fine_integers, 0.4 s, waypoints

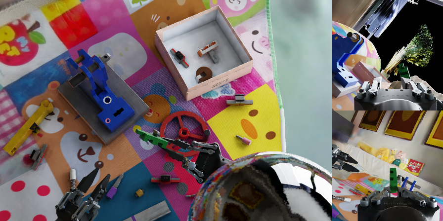R 325 -29 173, 75 67 3, 60 -69 42, 16. L 315 122 166, 55 -83 6, -68 -41 61, 44. Camera 33 93 1113, 35 -15 -92, -40 -92 0
32485,-2947,17336,-17140,-11214,-20900,1585,31494,12182,16631,16103,-2624,11857,4400

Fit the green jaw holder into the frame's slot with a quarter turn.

34951,-191,19208,-15343,-11502,-22458,0,32110,8645,17174,14209,-2345,11334,4373
